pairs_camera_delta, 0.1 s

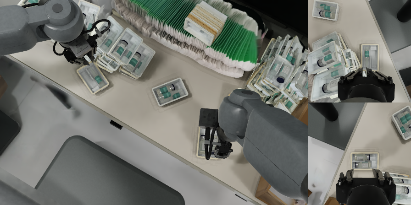R 176 111 1054, 0 30 95, 11 -95 30, 59. L -188 -118 1125, 9 25 97, -81 58 -7, 13. Camera 1095, 0 -30 -96

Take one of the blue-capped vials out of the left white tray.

R: position x=+1 y=+0 z=+1 rotation rx=+0.0 ry=+0.1 rz=-0.2 grip=-1 | L: position x=-2 y=-2 z=+2 rotation rx=+0.3 ry=-0.3 rz=-0.1 grip=-1
